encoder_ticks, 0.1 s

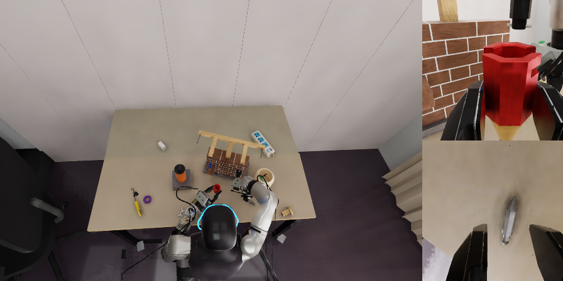R joints -111 -46 129 11 85 50 33, 282 -173 51, -8 -9 -99, 85 -53 -2, 36. L joints -7 16 -23 -29 -19 14 -16, 282 -8 147, 70 -71 10, -72 -70 1, 34. Camera -128 33 1189, 56 0 -83, 4 -100 3
780,1524,3521,2173,3012,2621,2427,36,1964,2233,1789,1716,1835,2208,1864,34

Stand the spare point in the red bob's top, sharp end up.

792,1559,3537,2233,2998,2638,2458,36,1964,2233,1789,1716,1835,2208,1864,0
